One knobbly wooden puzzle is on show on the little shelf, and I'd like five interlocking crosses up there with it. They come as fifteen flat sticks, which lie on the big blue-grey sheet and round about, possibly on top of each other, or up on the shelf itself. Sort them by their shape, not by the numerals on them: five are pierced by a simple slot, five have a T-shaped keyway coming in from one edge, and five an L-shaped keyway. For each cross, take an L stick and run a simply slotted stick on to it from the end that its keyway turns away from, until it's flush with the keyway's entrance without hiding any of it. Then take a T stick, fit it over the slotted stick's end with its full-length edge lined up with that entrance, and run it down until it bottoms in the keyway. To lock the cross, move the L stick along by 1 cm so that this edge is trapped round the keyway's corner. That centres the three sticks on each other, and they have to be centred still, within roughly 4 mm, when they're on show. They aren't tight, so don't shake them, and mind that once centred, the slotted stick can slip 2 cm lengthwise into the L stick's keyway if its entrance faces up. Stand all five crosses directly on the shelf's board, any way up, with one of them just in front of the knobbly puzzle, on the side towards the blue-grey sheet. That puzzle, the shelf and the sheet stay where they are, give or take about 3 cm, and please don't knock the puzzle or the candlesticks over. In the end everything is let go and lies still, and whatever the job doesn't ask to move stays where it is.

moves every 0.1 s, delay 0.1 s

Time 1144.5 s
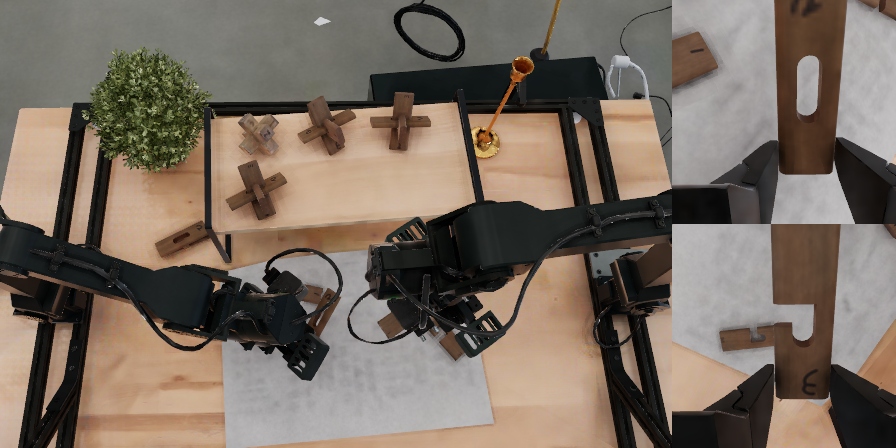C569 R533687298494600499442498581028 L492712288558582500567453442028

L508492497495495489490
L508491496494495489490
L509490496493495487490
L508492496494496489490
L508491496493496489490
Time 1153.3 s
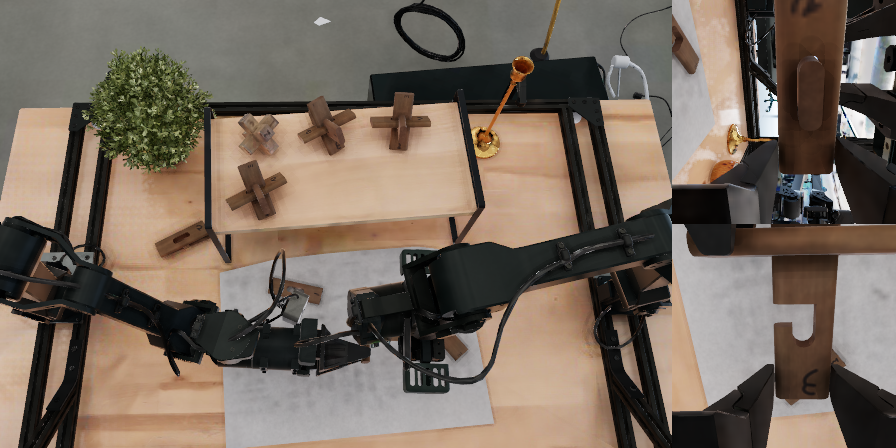C569 R527694288493600497499503600028 L513692280600508498508400501028

R497499500
R496500500
R494499500
R495499500
R495499500
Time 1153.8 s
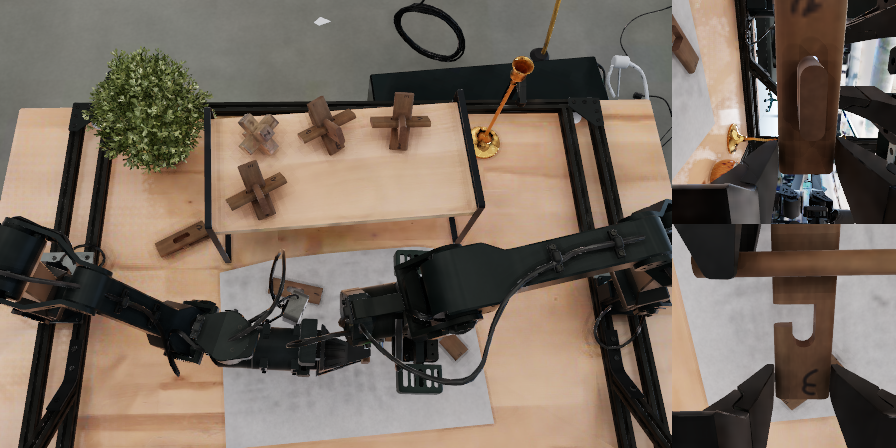C569 R525694288493600497499503600028 L513692280600508498508400501028

R495499500
R494499500
R496499500
R496499500
R495500500
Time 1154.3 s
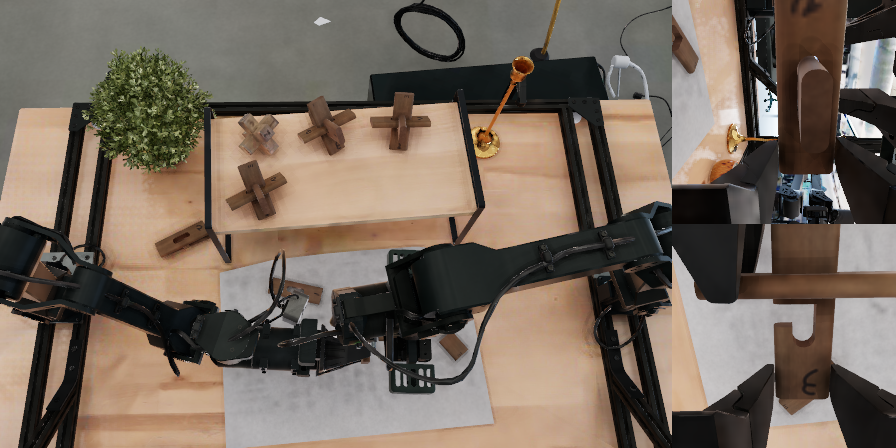C569 R523693288493600497499503600028 L513692280600507498508400501028

R496500500
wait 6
R501499500
hold
hold
hold
L500500500500500500519
L500500500500500500518
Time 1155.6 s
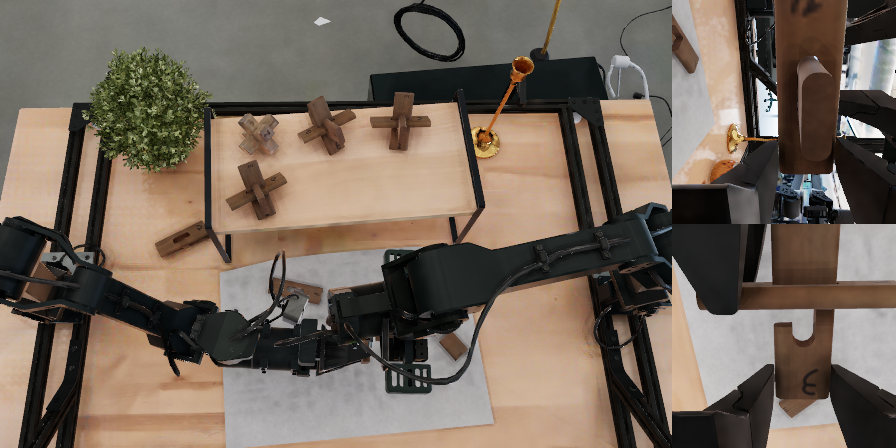C569 R522693288493600497499503600028 L513692280600508498508400501029

L500500500500500500516
hold
hold
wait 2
L494500500
L488500501
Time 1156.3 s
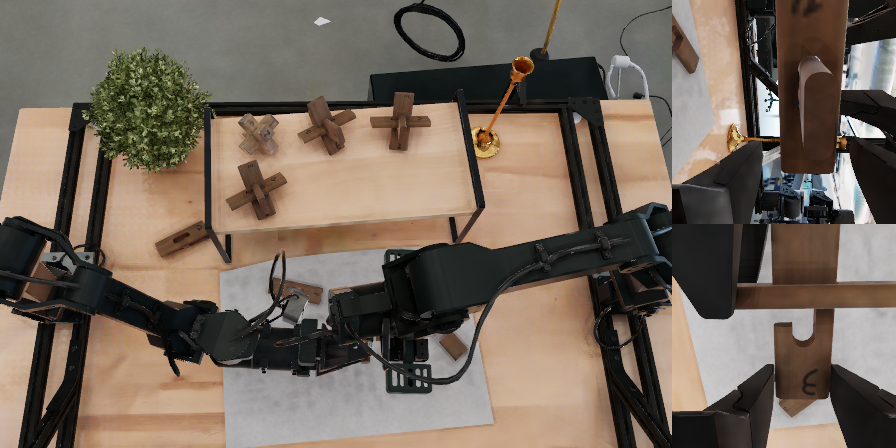C569 R522693288493600497499503600028 L512692280600508498508400501045

L487499500
L487498501
L486498501
L485498501
L485498500
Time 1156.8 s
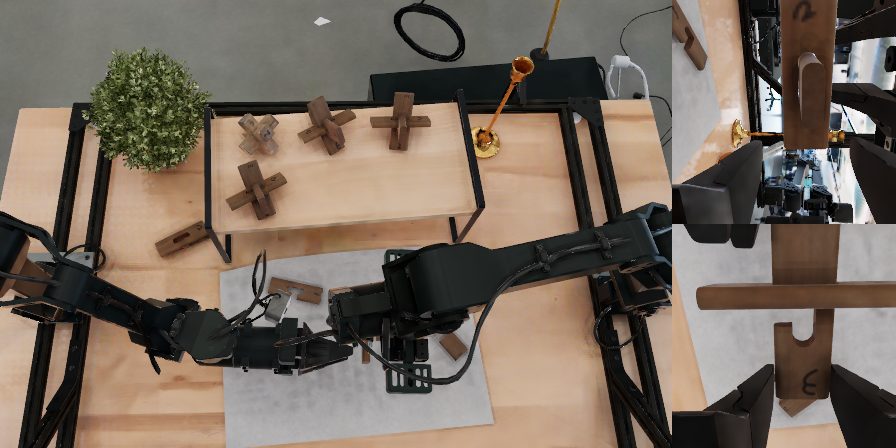C569 R522693288493600497499503600028 L506692280600508498508400501045

L485498501
R501500499498506500490 L486502502496500506500
R502499497496512500490 L487505502492501512500
R502499497494515499490 L491507503490500516500
R502500497493515500490 L493509503490499517500
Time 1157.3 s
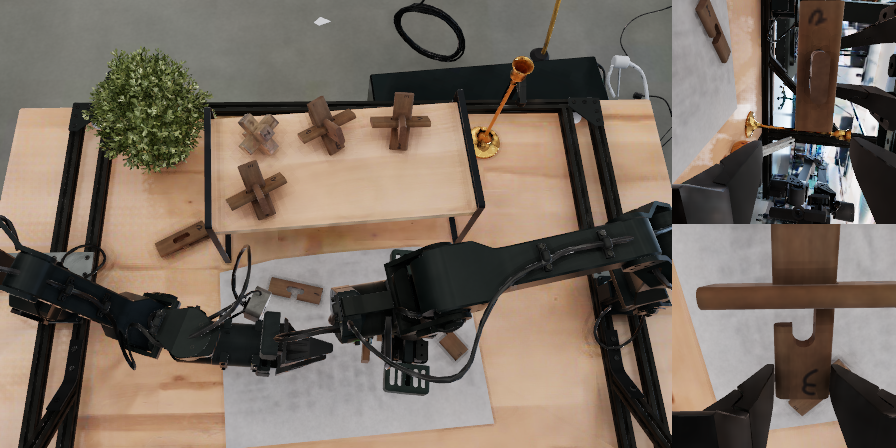C569 R523693287493600494509507599028 L499693280598518497519402508045

R502501497494514500490 L495506504490497516500
R501501496494515501490 L495508505490496517500
R501501496494515501490 L497508505490495516500
R502502496494515501490 L497510505491495516500
R502502496494515502490 L497509505491494515500
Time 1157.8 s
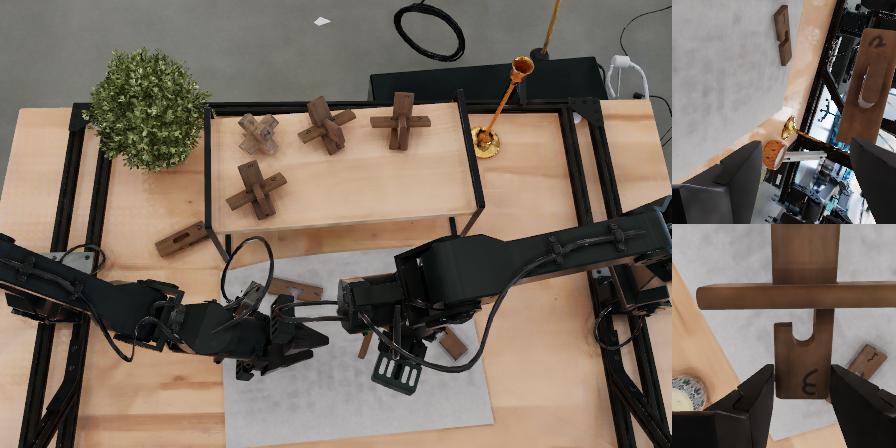C569 R524694285490599486534516593028 L496698283589545498544414527045

R502502496494515502490 L497509506491493515500
R502502496494515502490 L498509506491492515500
R503502496494515502490 L498510506491492515500
R503502495494515503490 L498511507492491515500
R502502495494515503490 L499510507492491515500
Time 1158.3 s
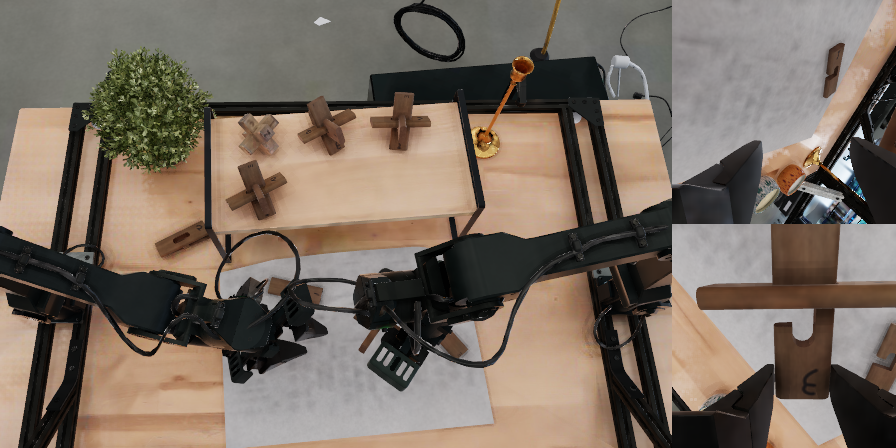C569 R525695284482596481556526579028 L494703286575566500559434547045

R502502495495515504490 L499511506492490515500
R502502496495515504490 L499511507492489514500
R502503495495515504490 L499510506493489514500
R502503495495515504490 L499510507493488514500
R502502496496515504490 L499510507494488514500
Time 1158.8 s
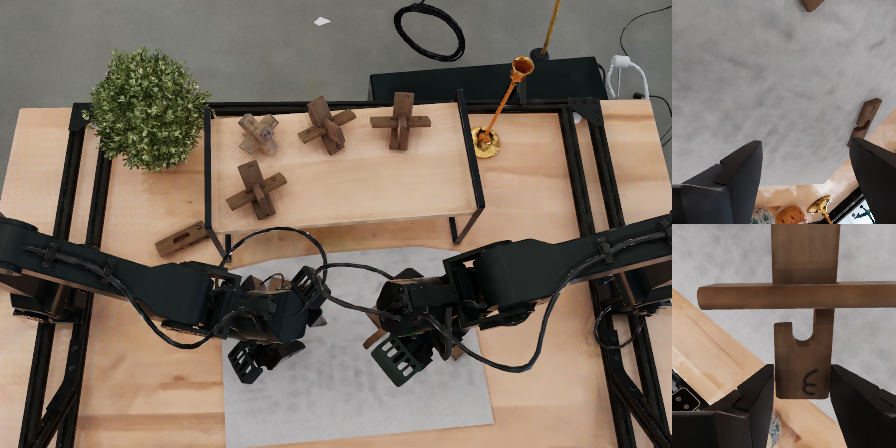C569 R527697281471593478572536559028 L493708289556583502562457566045

R502502496496515505490 L499510506494488514500
R501501498498509503490 L499505503496493508500
R501501498498509503490 L500505503497492507500
R501501499498511504490 L500507504497490510500
R501502498498509503490 L499505503497492508500
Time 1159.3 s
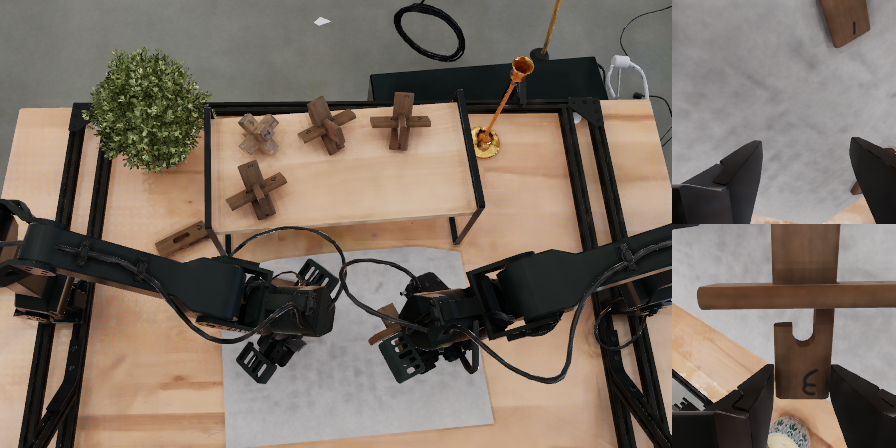C569 R528698280461590481580543542028 L493712291539592502555474579045

R501501498498509503490 L499505504497493508500
R501501498499509504490 L501505503497492508500
R501501498499510503490 L501505503497491508500
R501500498499509503490 L498506503498492509500
R501500499499509504490 L501504502498492507500
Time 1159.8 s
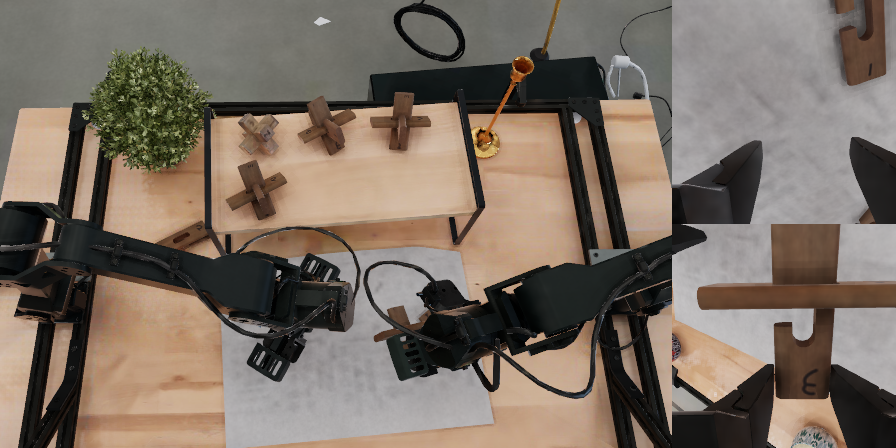C569 R529699278453587486583549527028 L492715293524597502545487588045

R500501499500509504490 L499504502498492507500
R500500499500507503490 L500503502498494505500
R500499499499506502490 L500503502498494506500
R501500499499507503490 L500503502499493507500
R501500499500508503490 L499503502499492507500
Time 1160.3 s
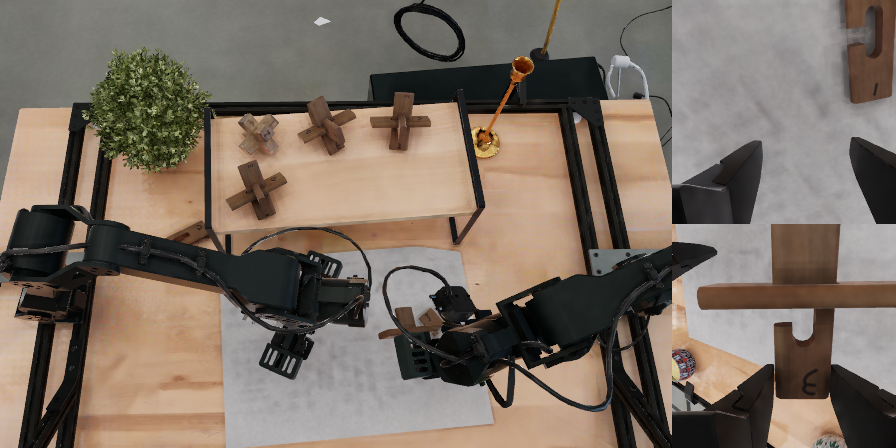C569 R529699278447585492583553516028 L492717294513599501536494593045

R501501499500508503490 L500503502499494506500
R500499498500506503490 L501503502499495504500
R500499498500505503490 L500503502499495504500
R500498499499505503490 L500503502499495504500
R500499499499505503490 L499503502499495505500
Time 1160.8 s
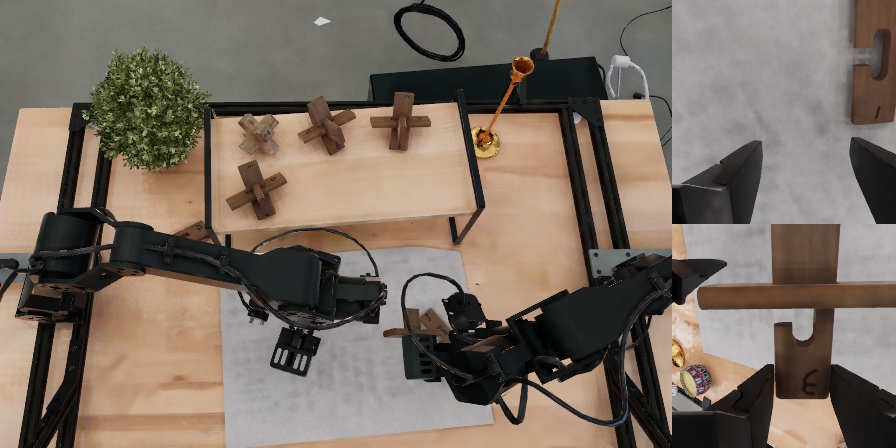C569 R529699277442582498582557507028 L491719295503600500526499597045

R501499498500505503490 L499504502500495505500
R501499499500503502490 L500503502500496503500
hold
hold
hold
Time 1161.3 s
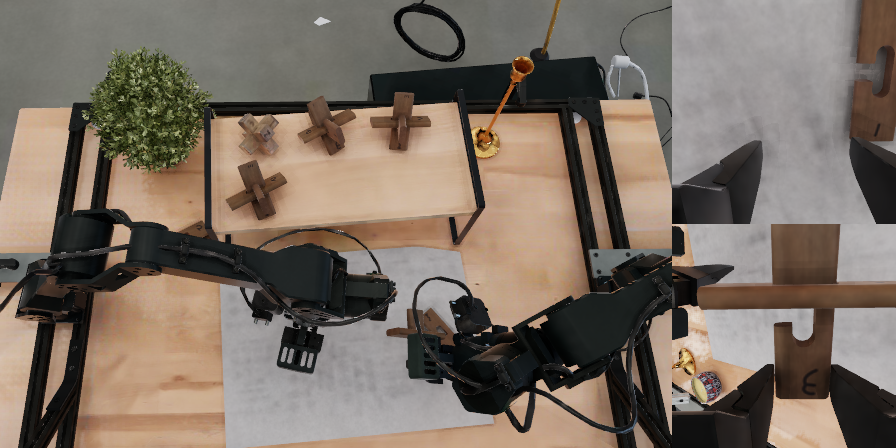C569 R529699277440580501580560502028 L490721296497600500519501598045

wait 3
L503504502
L506509504
L507513505
L506511505
L502506507
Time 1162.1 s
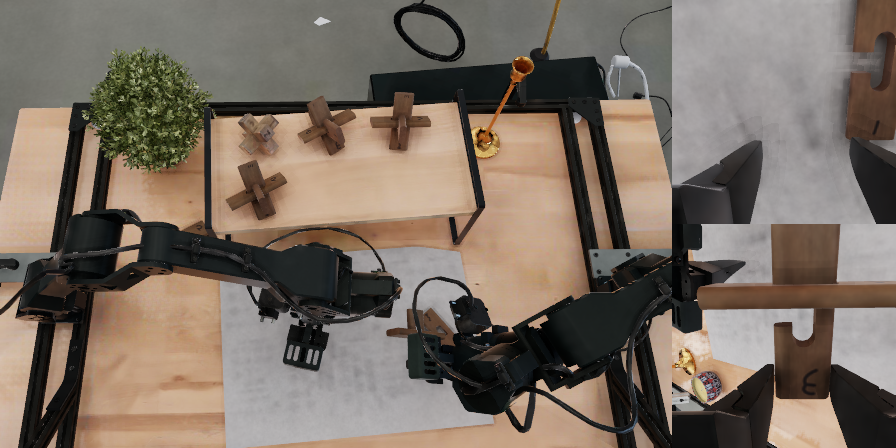C569 R529699277440580501580560502028 L493724298497600500519501598045

L500502510
L499501512
L500501510
L499501509
L499501508
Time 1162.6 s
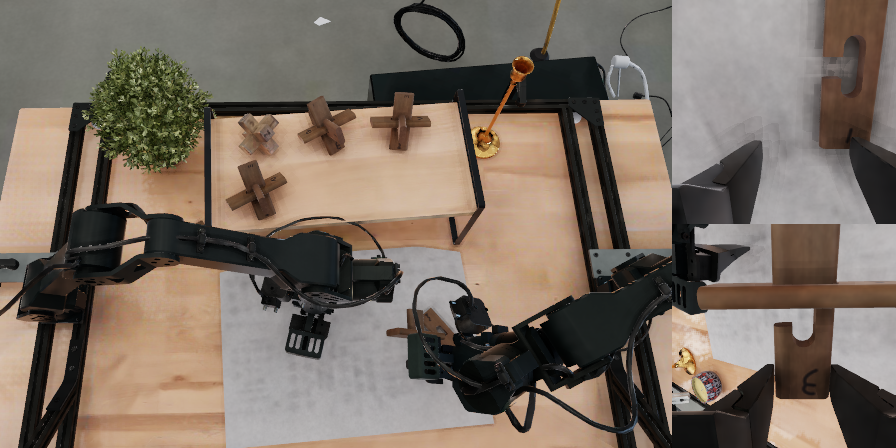C569 R529698277440580501580560502028 L493726302497600499519501598045

L499500508
L499500507
L499500506
L499501505
L500501505
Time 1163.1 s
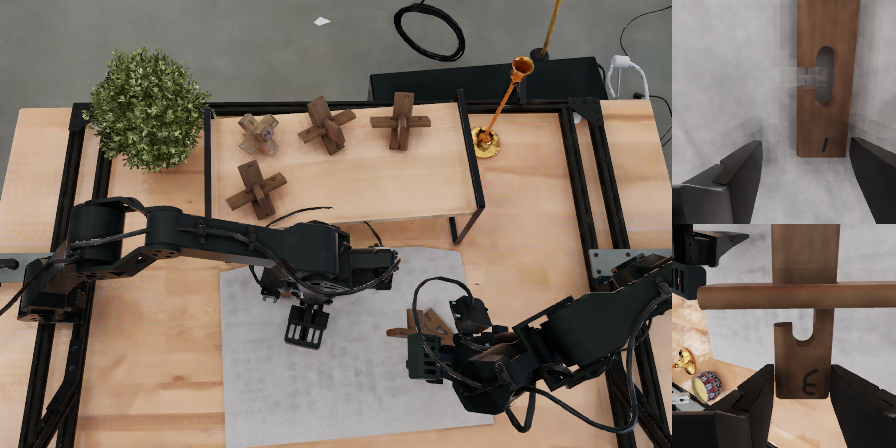C569 R529698277440580501580560502028 L492726305497600499519501598045

L500500505
L499500505
L499502503
L499504501
L500505501
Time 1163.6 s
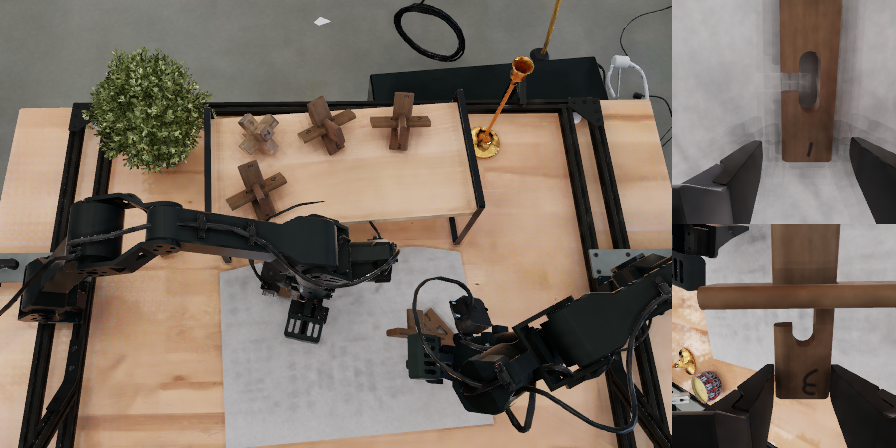C569 R529698277440580501580560502028 L492726307497600499519501598045

L499506501
L499505500
L500505500
L500504500
L499502500500500500460
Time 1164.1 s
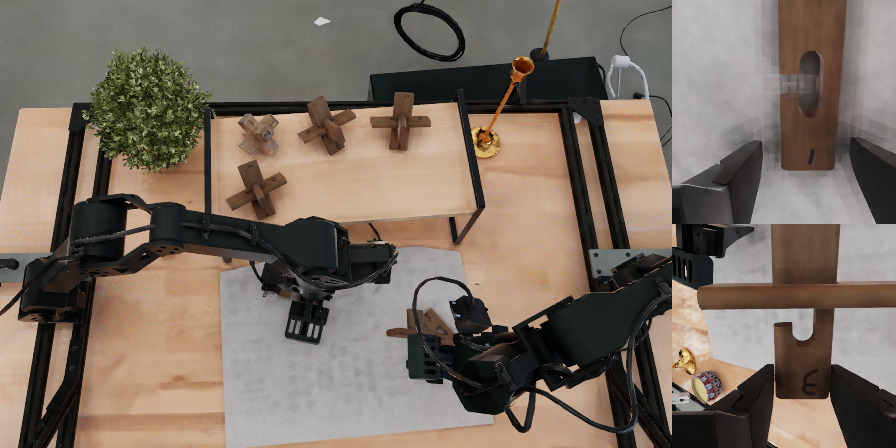C569 R529698277440580501580560502028 L492728307497600499519501598045

L499501500500500500460
L499501500500500500468
L499501500500500500473
L499501500500500500473
L499500500500500501473
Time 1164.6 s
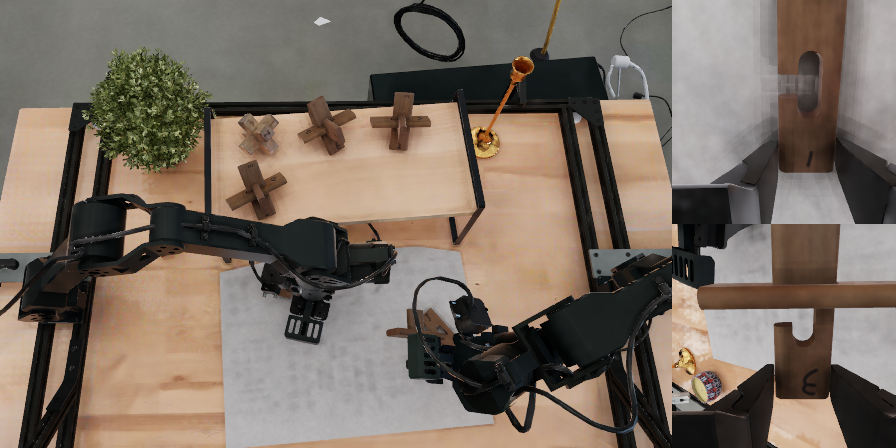C569 R529698277440580501580560502028 L492729307498600499519501598028

hold
hold
hold
hold
L500494498
L500489497
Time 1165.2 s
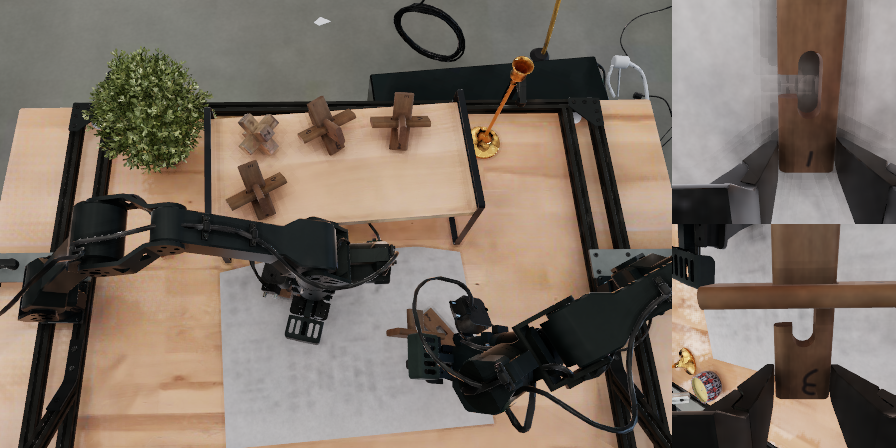C569 R529698277440580501580560502028 L492729307497600499519501598028

L501490492
L502494488
L501497485
L501498485
L502498486
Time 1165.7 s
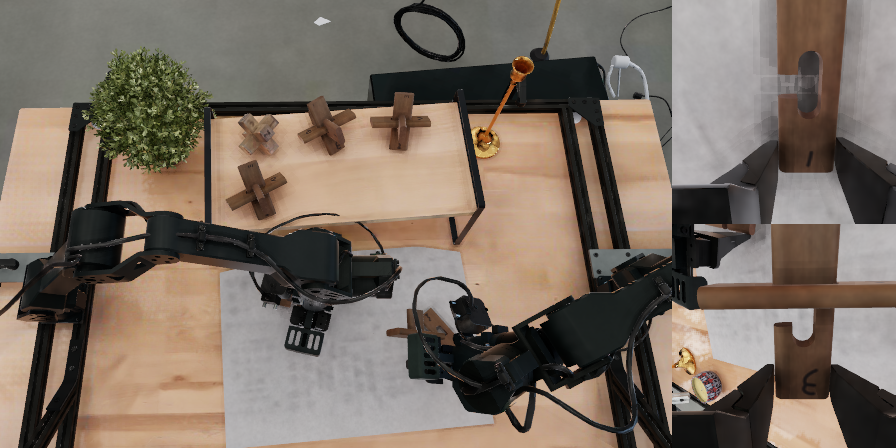C569 R529698277440580501580560502028 L493726302497600499520501598028

L502497486
L502497485
L501498488
L505492485500504494490
L509486480500507489490
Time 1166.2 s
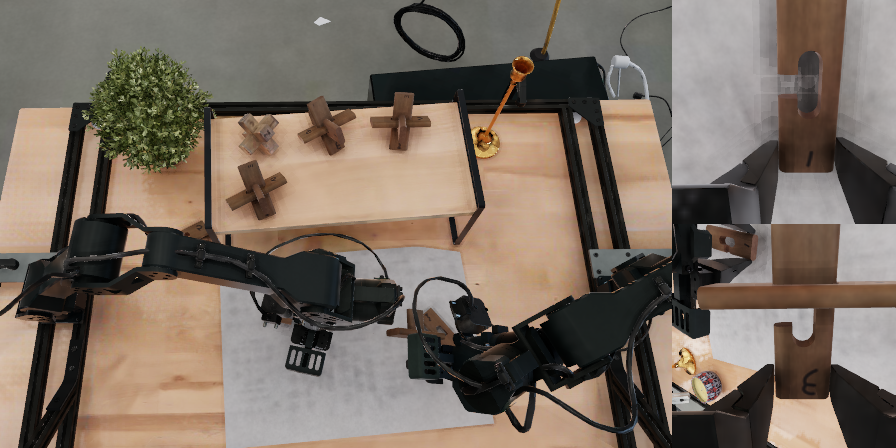C569 R529698277440580501580560502028 L493725295498600500520501598028

L509486482501512486490
L507490489501514487490
L504494495502516489490
L504493496503517489490
L504494496504518490490
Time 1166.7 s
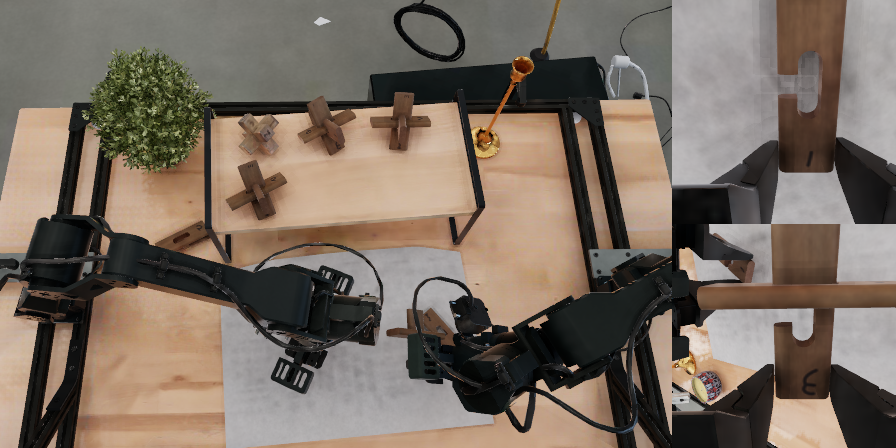C569 R529698277440580501580560502028 L496720289518598500541493591028

L504494496504518491490
L504494497504518491490
L504494497505517490490
L504495497506517490490
L504494497506517490490
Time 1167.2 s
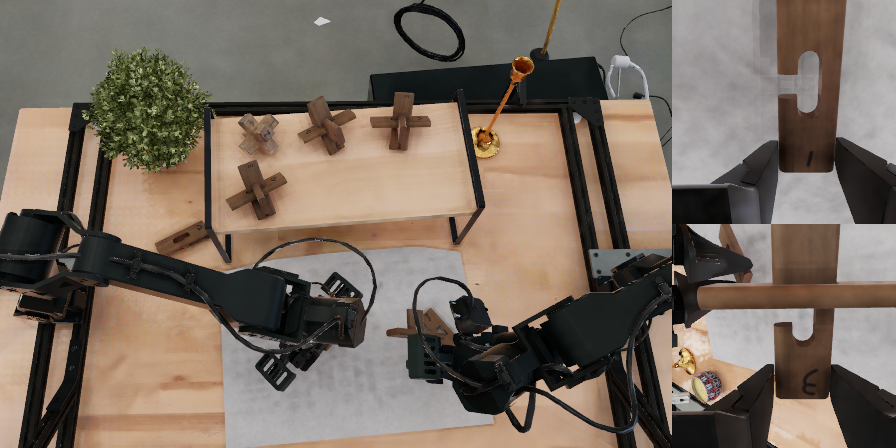C569 R529698277440580501580560502028 L498718287533594499565478573028

L504494498507517490490
L504494498507517490490
L504495498508516490490
L504495499508515490490
L504494499509515490490
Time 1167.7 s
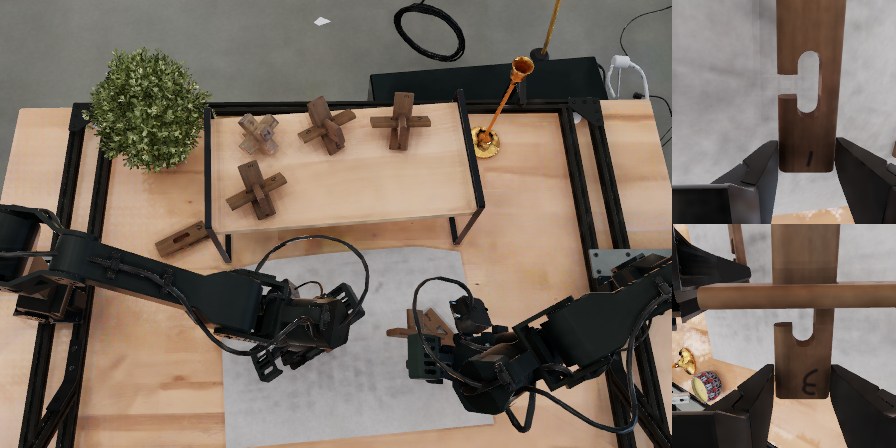C569 R529698277440580501580560502028 L500716287548588498578459547028

L504494499509515490490
L503495499510515490490
L504494500510515490490
L504494500511514489490
L504494500511513489490
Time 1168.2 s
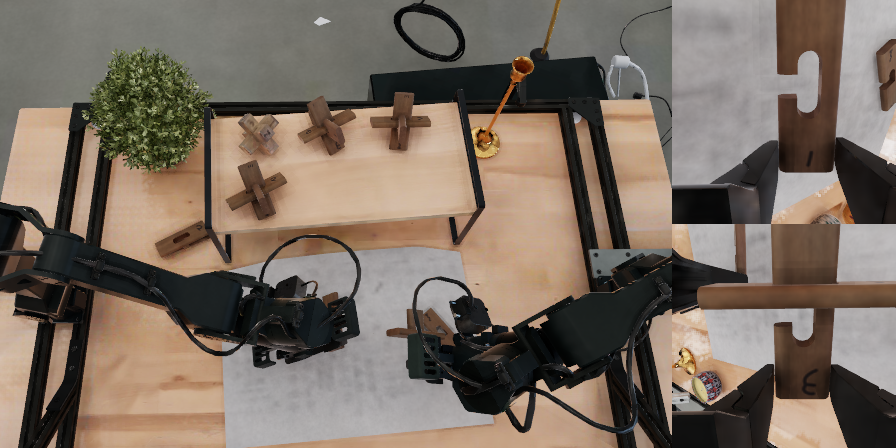C569 R529698277440580501580560502028 L502714286561579498578440517028

L504494500511513489490
L504494500512513490490
L504495501513512490490
L504494501513512489490
L504494501513511489490
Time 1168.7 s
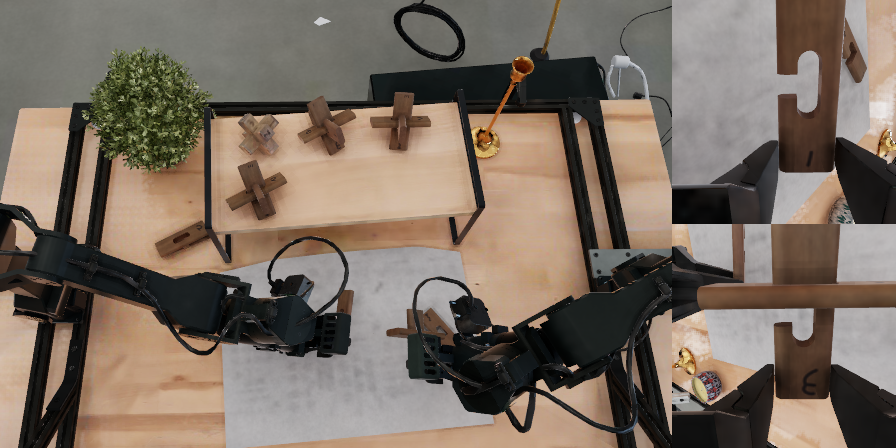C569 R529698277440580501580560502028 L504712287573568498567427486028

L504494501513511489490
L504494501514510489490
L504495501515510489490
L505494501515509489490
L504495501515508490490
